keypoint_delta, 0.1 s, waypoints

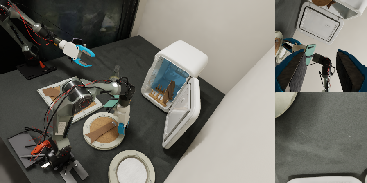R 140 817 495, 21 97 -12, 34 5 94, 26. L -118 635 824, 89 1 -45, 19 -91 38, 49. Camera 863, 19 69 70, 96 -27 0

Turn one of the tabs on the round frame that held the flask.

R509498500501500501503500491 L500500500500498502498506499
